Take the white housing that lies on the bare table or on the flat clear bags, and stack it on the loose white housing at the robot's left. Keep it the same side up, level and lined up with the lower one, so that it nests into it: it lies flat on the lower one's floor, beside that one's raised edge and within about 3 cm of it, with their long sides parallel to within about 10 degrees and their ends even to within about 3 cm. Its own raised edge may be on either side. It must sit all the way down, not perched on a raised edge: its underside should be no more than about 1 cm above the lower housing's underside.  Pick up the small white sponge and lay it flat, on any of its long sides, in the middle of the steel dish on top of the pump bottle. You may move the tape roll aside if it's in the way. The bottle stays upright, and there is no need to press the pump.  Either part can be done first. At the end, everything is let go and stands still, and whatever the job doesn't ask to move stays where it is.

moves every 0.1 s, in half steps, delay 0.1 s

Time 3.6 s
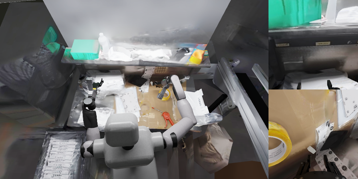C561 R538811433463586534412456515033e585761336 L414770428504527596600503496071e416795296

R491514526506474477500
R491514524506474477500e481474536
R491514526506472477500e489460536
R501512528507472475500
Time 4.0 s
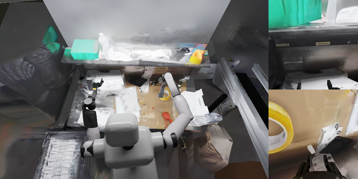C561 R536814438471590532404472494033e580758343 L414770428504527596600503496071e416795296

R499510527507474475500
R498504516503484484500
R499504515502486488500
R502508518503484486500e489460524
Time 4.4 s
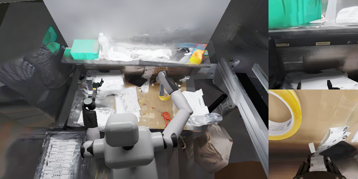C561 R536816442479592531403485479033e578750349 L414770428504527596600503496071e416795296

R500506517503486486500e489460524
R507500515504490489500
R502500511503492491500
R500504511501490490500
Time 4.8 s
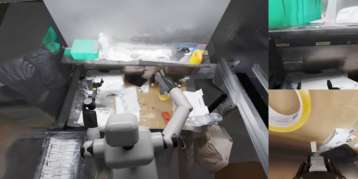C561 R536817445483593532405493470033e576745352 L414770428504527596600503496071e416795296

R498504512501490490500e485468518
R502504511503492492500e490466516
R507500511503494492500
R506500508503496492500
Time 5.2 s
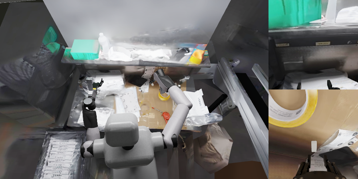C561 R536818447486594532407498464033e574741355 L414770428504527596600503496071e416795296

R501500504
Re496490505
Re497490503
R503498503
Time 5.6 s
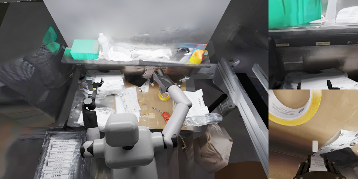C561 R535818447487594532407500463033e573740355 L414770428504527596600503496071e416795296

hold
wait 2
R499520510
R497538516500502500500
R499534508
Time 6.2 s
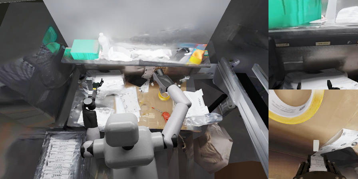C561 R535821449487594533407500464033e571740356 L414770428504527596600503496071e416795296

R500530506
R499528510e476498513
R498528506498502499500e474496512
R502520507
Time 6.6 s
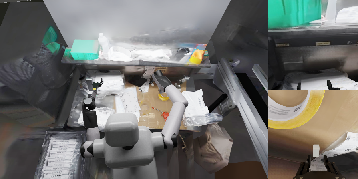C561 R534827451488594532407500464033e567741358 L414770428504527596600503496071e416795296

R501510504
R499510502
R501514503
R499516502
